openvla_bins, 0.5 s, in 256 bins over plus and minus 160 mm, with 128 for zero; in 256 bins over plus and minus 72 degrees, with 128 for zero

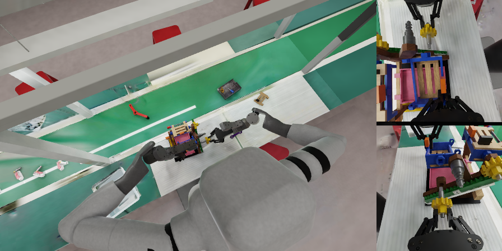R 128 78 948, -82 43 38, -34 -89 29, 17. L -19 143 890, 47 9 88, 33 90 -27, 4. Camera 1014, 0 -29 -96

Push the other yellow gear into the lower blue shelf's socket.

128 128 127 128 128 128 0 128 134 142 128 129 128 0
